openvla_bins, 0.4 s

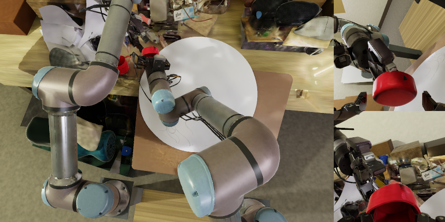R -73 -249 879, -21 -73 65, 96 -2 29, 54. L -92 -279 869, 63 77 9, -31 14 94, 88. Camera 982, -7 -36 -93

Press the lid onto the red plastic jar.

128 128 128 128 128 128 255 134 138 129 126 124 129 254
